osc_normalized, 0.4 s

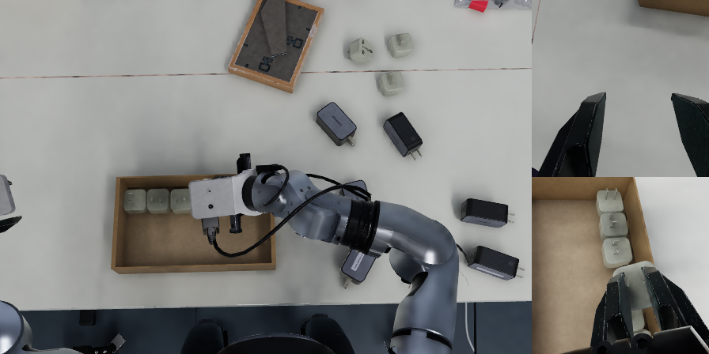R 302 89 101, 24 68 -70, 92 6 38, 14. L 280 363 149, 38 -38 -84, -92 -26 -30, 46. Camera 54 11 917, 31 -1 -95, -2 -100 0

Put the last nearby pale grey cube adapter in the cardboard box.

[0.036, 0.070, -0.075, -0.042, 0.425, -0.060, 1.00, 0.000, 0.000, 0.000, 0.000, 0.000, 0.000, -0.12]
